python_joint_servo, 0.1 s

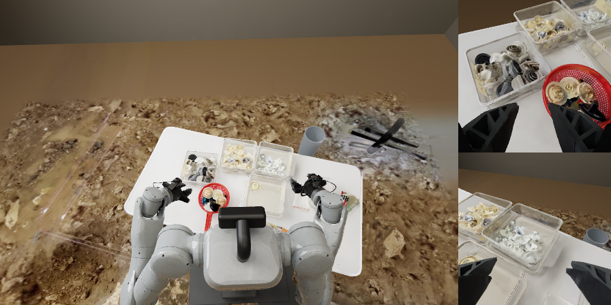R joints -117 -80 124 -133 -1 48 48, 360 -302 217, 79 22 -58, 26 -97 -2, 79. L joints 119 -58 -115 -133 1 55 -58, 330 240 203, 54 -39 -75, -60 -80 -1, 32. Camera -121 20 1302, 50 1 -86, -1 -100 -2
right.servo_j([-2.050, -1.393, 2.161, -2.326, -0.021, 0.844, 0.835])
right.gripper.move(0.079)
left.servo_j([2.068, -1.005, -1.999, -2.326, 0.021, 0.954, -1.005])
left.gripper.move(0.032)

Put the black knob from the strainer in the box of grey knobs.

left.servo_j([2.004, -0.860, -1.887, -2.304, 0.023, 0.989, -1.068])
